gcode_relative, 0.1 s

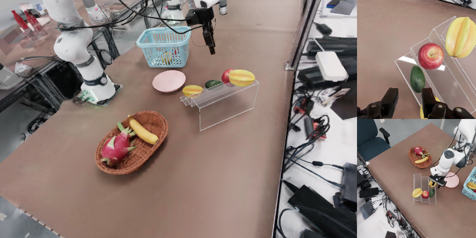R 625 186 261, 21 7 -98, 28 -96 -1, 36. Camera 880 -591 706, -38 57 -73, 90 41 -15

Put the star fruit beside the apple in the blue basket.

G91 G1 X13.0 Y-7.3 Z0.0 A0.2 B-0.3 C-2.1 S36.3
